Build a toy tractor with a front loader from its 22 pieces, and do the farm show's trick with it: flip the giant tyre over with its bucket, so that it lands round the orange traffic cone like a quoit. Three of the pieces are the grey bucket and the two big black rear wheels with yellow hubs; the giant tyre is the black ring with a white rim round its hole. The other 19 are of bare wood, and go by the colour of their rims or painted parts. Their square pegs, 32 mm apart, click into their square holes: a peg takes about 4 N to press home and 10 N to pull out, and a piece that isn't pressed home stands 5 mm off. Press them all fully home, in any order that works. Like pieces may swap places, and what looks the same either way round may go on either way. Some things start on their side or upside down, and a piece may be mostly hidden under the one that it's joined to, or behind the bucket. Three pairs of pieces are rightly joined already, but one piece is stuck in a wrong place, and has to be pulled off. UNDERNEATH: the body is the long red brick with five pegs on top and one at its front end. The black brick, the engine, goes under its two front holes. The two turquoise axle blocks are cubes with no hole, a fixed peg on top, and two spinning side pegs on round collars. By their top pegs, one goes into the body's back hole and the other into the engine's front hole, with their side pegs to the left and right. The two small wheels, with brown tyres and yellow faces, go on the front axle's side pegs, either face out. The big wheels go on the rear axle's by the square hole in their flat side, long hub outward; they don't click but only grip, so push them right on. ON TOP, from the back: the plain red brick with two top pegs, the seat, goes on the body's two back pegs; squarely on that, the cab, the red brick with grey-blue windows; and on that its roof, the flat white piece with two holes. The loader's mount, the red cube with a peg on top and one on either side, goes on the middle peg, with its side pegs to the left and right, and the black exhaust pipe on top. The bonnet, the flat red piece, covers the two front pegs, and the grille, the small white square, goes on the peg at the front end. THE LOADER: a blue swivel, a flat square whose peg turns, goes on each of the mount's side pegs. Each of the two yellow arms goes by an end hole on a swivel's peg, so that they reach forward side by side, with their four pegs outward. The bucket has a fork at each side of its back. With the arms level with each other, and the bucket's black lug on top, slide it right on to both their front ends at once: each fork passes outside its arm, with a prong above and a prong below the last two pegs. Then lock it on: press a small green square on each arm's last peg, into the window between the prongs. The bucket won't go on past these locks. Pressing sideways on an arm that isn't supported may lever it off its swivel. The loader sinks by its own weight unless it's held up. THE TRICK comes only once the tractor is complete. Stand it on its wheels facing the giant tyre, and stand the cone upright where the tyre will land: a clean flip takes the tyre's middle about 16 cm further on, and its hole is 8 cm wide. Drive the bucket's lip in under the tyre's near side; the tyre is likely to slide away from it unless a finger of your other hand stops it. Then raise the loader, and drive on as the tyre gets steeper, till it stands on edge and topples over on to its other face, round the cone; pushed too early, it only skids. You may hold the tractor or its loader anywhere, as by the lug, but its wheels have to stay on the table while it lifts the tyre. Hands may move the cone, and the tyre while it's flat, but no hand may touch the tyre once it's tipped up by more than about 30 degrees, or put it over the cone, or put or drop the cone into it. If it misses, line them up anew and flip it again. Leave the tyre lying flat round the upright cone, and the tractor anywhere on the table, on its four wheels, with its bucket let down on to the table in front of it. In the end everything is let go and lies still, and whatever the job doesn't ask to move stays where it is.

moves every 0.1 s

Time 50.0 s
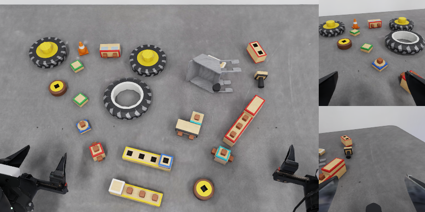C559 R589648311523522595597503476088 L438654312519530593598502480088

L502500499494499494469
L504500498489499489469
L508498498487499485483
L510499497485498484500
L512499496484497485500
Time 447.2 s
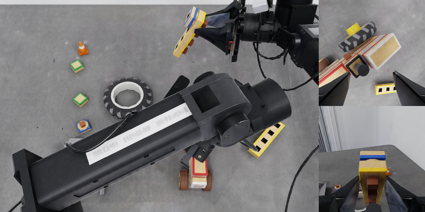C559 R521606364404517524524501597031 L526627316503588548558459571056

L496499502503520515500
L497500501503540526500
L498502501504552533500
L499502502504555535500
L499502502504556535500
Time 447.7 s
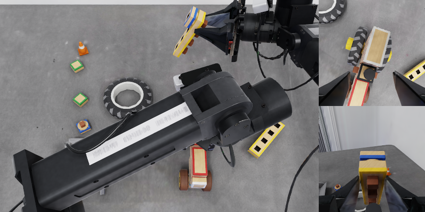C559 R521606364404517524524501597031 L525626316502587549598489516056

L499501502504556535500
L499501502504556535500
L500501502504556534500
L500501502504556534500
L501501502504556534500
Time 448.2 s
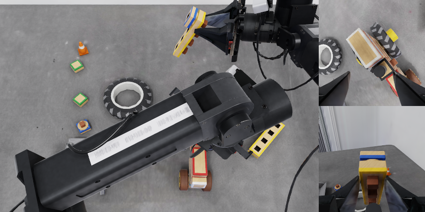C559 R521606364404517524524501597031 L524626317502587550566536435056

L501500502504556534500
L501500502503556534500
L501501502503556534500
L501502501503556533500
L502501501503556533500
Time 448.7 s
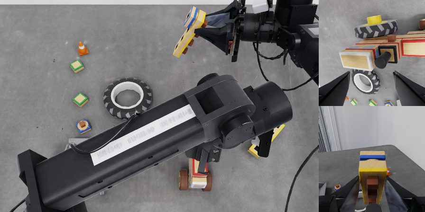C559 R521606364404517524524501597031 L525627317501587550480549415056

L503498501503556532500
L502497501503556532500
L502498500502556532500
L502499500502556532500
L502499500502556533500
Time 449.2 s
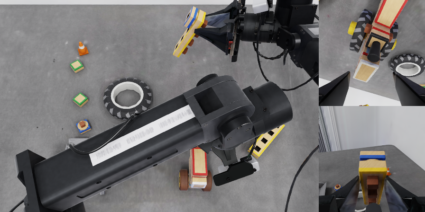C559 R521606364404517524524501597031 L526627317502587549403514480056

L502502501502536521500
L501505502501516509500
L501504502501505502500
hold
L502499500
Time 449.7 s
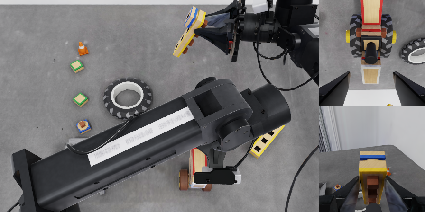C559 R521606364404517524524501597031 L526628317503587550400502503056

hold
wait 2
L500506504
L501512508499500501500
L502517511
L501521513
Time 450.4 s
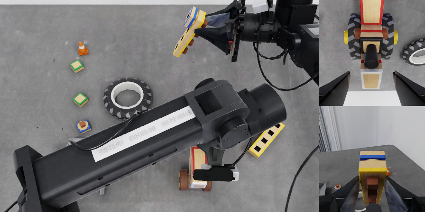C559 R521606364404517524524501597031 L526633320502587550400500503056

L502519510
L503512508
L502509506
L501508506
L501506505
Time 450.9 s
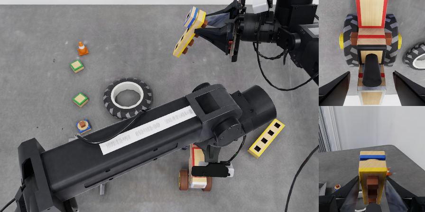C559 R521606364404517524524501597031 L527639323502587550400500504056

L501505504
L501506503
L501506504
L501506504
L501504503
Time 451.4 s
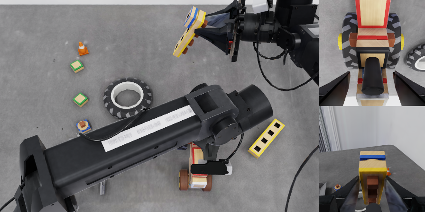C559 R521606364404517524524501597031 L527642325502587550400500504056

L501503501499500500460
L501502500499500500460
L500502500499500500460
L500502499499500500469
L500502500499500500469
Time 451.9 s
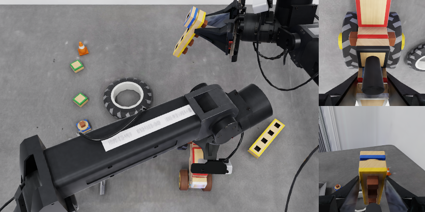C559 R521606364404517524524501597031 L527642325502587550400501504031

L500502499499500500469
L500502499
L500502499
L500502499
L500502499
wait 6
L500493500
L500485500
L493473498500505500490
L485462497502510500490
L486465501504508500490
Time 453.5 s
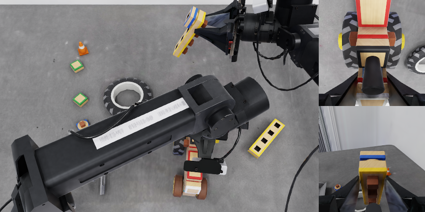C559 R521606364404517524524501597031 L525638322505591542401500512031

L480465504506509499490
L473468501506513498490
L477470501506512498490
L478468502508513497490
L475472501509516496490
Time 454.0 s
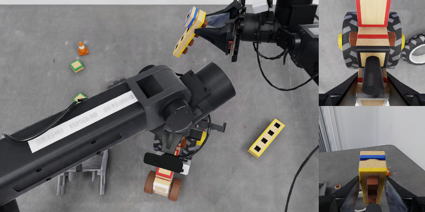C559 R521606364404517524524501597031 L513631319514591539405501532031

L480476502508511497490
L483475505510512497490
L484478504510515496490
R511499494 L487479503509511496490
R522498488499500500490 L496479507509504497490
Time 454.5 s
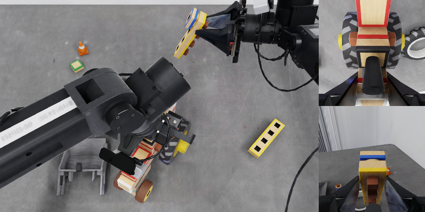C559 R523606363405518524525502597031 L504628317523590537414501550031

R527497477493500503490 L503482509508500496490
R526498470488499505490 L503483509507499497490
R519498473488499505490 L502484509507499497490
R516501471485499505490 L501484509507498497490
R515503466483499506490 L500486508506498498490
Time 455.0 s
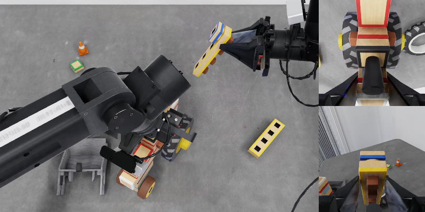C559 R533606353404517523526519595031 L505626317524589539414501551031

R510501474487498505490 L500489505505499498490
R509502474486499506490 L500494502
R510505467483499506490 L500498501
R510505462480498507490
R508507462480498507490
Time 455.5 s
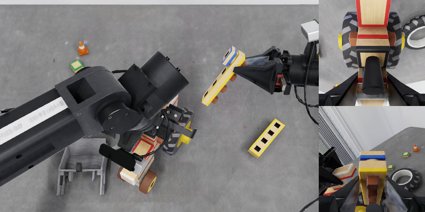C559 R539609337403513518522550584031 L505624319526587543414501550031

R505510464480499505490
R503511466481499504490
R501511468483498503490
R500511468484498503490
R498510466483497503490
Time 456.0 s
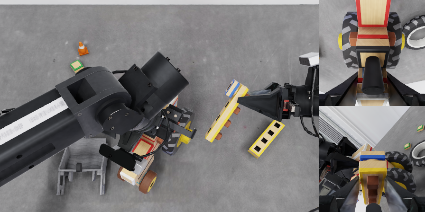C559 R540615324402514513519572567031 L505624319526587543414501550031

R496510465482497504490
R493511465481497504490
R492512467480498504490
R492508475484499503490
R493505484488501502490
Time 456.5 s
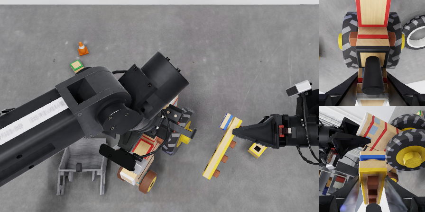C559 R537623308401514504514590541031 L505624319526587543414501550031

R494503492492502502490
R495501497494503502490
R496501498494503502490
R496500499495503503490
R497498499496502503490
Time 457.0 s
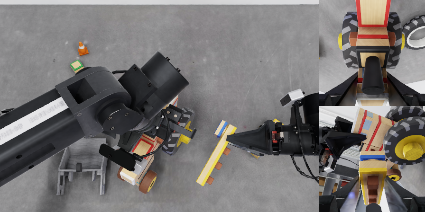C559 R534625307401514507515594532031 L505624319526587543414501550031

R497495500497502504490
R497495499498502504490
R497495500498502504490
R497494500498501504490
R497495499498501504490
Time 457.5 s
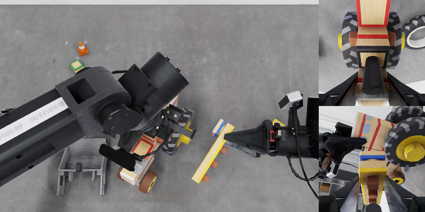C559 R533625307401511510513595527031 L505624319526587543414501550031

R496495498498501504490
R496494497498500504490
R495494496498499504490
R495496494498498504490
R495495493498498504490
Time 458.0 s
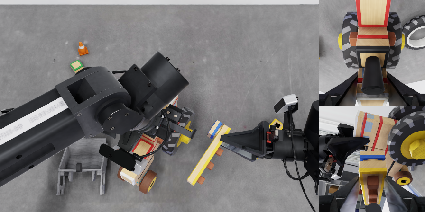C559 R531625306401506511508597521031 L505624319526587543414501550031

R495495492498498504490
R491497488496496504490
R488499484494494504490
R480503484491494504490
R475506485489495503490
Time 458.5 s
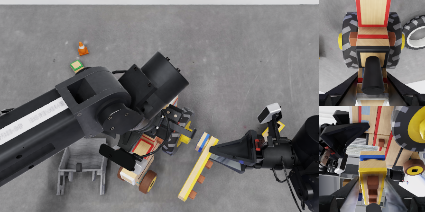C559 R525626300400501502501599511031 L505624319526587543414501550031

R483503492492498502490
R484501499496500501490
R482502502498500501490
R482502503498501501490
R486500503
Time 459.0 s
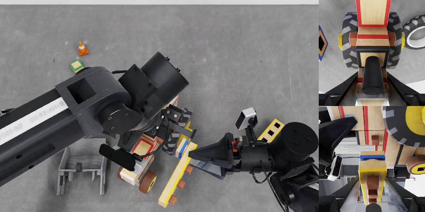C559 R515629298400500498500600499031 L505624319526587543414501550031

R489500502500501501490
R494499502
R495498503
R494498503
R493498503
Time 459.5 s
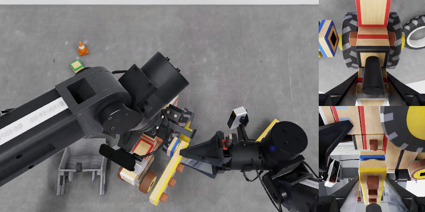C559 R512629299400500498500600497031 L505624319526587543414501550031

R494498504
R494498504
R496498503
R498498502
R500498501
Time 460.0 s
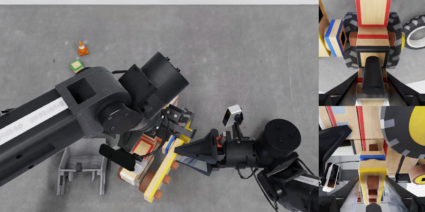C559 R509630300400500498500600497031 L505624319526587543414501550031

R500498500
R500497500
R500497500
hold
hold
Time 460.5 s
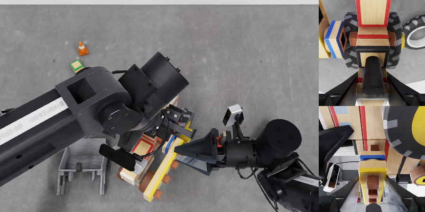C559 R509629300400499499499600498031 L505624319526587543414501550031

hold
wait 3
R500503502
R500506503501500499490
R500505502
R498502502
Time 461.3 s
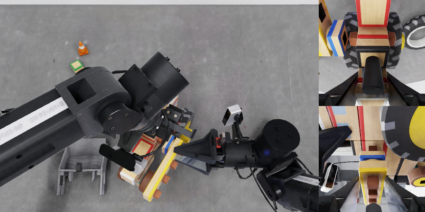C559 R509630301400500499500600500031 L505624319526587543414501550031

R497501502
R498501502
hold
hold
hold
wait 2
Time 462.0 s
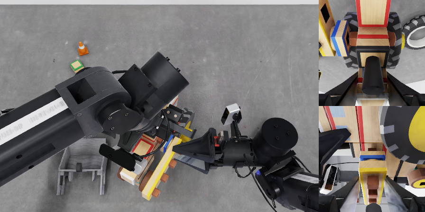C559 R509630302400500499500600500031 L505624319526587543414501550031

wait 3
R499500501
R498500502
R497500502
R496500502
R497499502 L503499498499500499490
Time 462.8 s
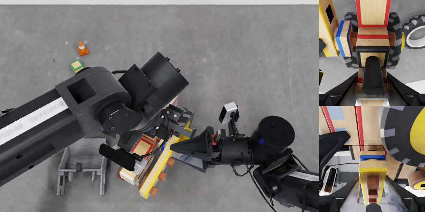C559 R507630302400500499500600500031 L504624319525587543414500550031

R499500502 L506499497499501497490
L505499498
L504499499
L500500500499500500490
R501500499 L497500501500499501490
L498500500
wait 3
R497500503 L503499499499500499490
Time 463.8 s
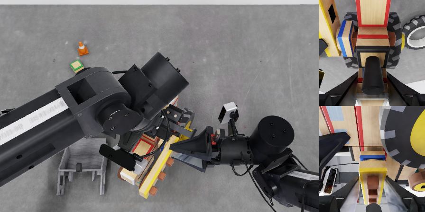C559 R507630302400500499500600500031 L505624319526587543414501550031

R494499507500502500490 L507499497498501497490
R493500509500503500490 L511499495498502495490
R492500510500504499490 L514499493497502494490
R494499509500504499490 L515499492496503493490
R497500507500504500490 L516499492496503493490
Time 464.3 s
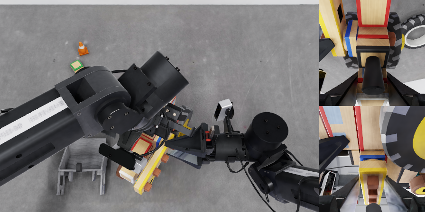C559 R505630304400501500501600500031 L504624320524586544413499549031

R499500507500503500490 L516499492496503493490
R500500505 L512499494497503494490
R501500503499502500490 L510499495497503496490
R502500501499501500490 L507500496498502497490
L507500496498502497490
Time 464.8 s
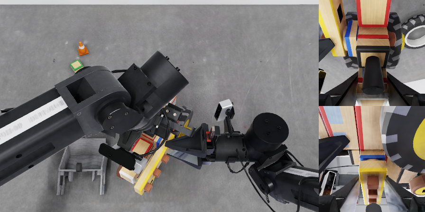C559 R505630304400500499500600501031 L504623320525586544413500549031

R501501499 L504500498499501498490
R502501498499499500490 L501501500500500500490
R502501498 L500501501
R501501499
hold
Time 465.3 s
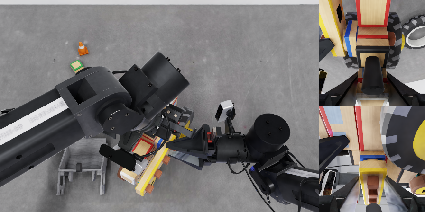C559 R506630303400500499500600501031 L504624319525586543413500550031

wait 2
R500502500506500496490
R500503500514500492490
R500504500519500490490
R500505501520500489490
R500505501520500489490
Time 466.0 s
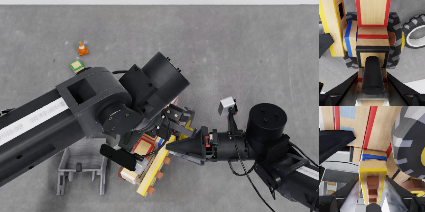C559 R506631304401513500513597522031 L505623319525586544413500550031

R500505501520501489490
R500504501513501493516
R500503500506500496516
R500502501502500499513
hold
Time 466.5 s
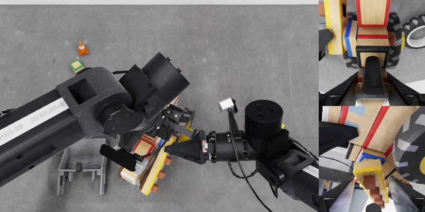C559 R506632304402521503521591535045 L505624319526586543413501550031

R499498500
hold
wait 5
R507499500
R513498500
R520498498
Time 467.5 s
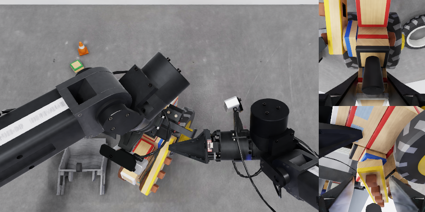C559 R509631304402520504520591537046 L505624319525587543413501550031

R523498497
R527494494498500499500 L504490503
R530490492498502498500 L507480506500498500490
R529486490499503499500 L513476511500495500490
R526486488498503499500 L515480514500493500490
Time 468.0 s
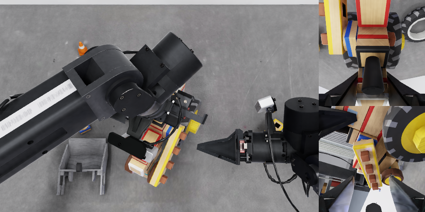C559 R522626302403522509523590536046 L509616323525586544412501547031

R524483486498503500500 L516490516499491501490
R523481485498504500500 L517496516499491501490
R521479484498506501500 L520506518500490501490
R520478484498507502500 L521514520500489501490
R513485489498505502500 L514512514500492501490
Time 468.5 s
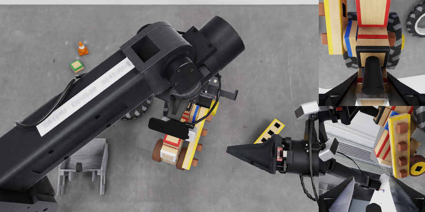C559 R533616297404521520527590533046 L520618331518587546406502534031

R505494494 L509518510500493501490
R501499497 L507524509501494501490
R500499498 L510527512501494501490
R500499498 L509520510501496500490
R500499498 L505516507502497500490
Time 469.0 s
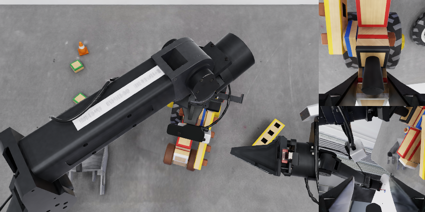C559 R534615296404521521527591532046 L524629335513588546404501527031

R500498498 L502513505
R499499498 L501512504
L500507503
L500503503
L500502503
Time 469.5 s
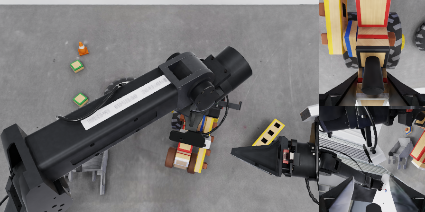C559 R534615296404520521526591532046 L525636336513588547403500526031

L499502503
L498502502
L499502502
L499501502
L499498502
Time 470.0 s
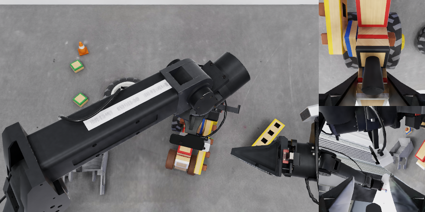C559 R534615296404520521526591531046 L525640336513588547403500526031

L498496502
L498495502
L498495502
L498495502
L498495502
L498496501
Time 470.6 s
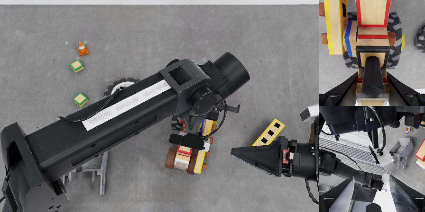C559 R534615296404520521526591531046 L525639336513587548403500526031

L499498501
hold
hold
hold
L500503500
L500506501
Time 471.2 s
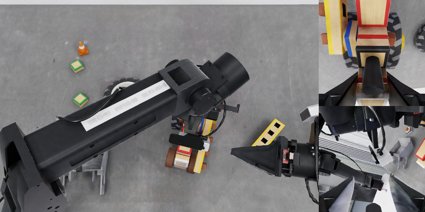C559 R534615296404520521526591531046 L525639336513587548403500525031

L500508501
L500505501
L501503501
L501503500
L500503500
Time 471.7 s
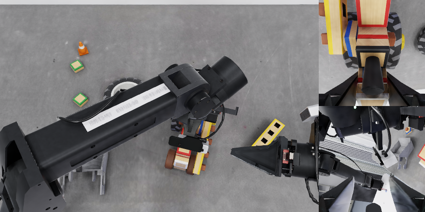C559 R534615296404520521526591531046 L525641336513587548403500526031

L501502500
L501502500
L501503500
L501503500
L501502501
L501502501
L501502500
L501502500
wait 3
L500501500500500500521
L500501500500500500521
L500502499499500500517
